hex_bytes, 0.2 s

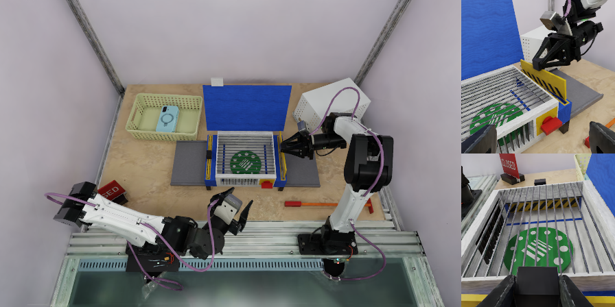R 190 785 476, -97 22 -2, 0 11 99, 26. L 20 698 252, 59 14 80, 80 1 -59, 60. Camera 949, -1 87 50, 100 1 0

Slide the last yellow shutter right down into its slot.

7C47FA80B7EE7F87BBFF0800800800800800800527
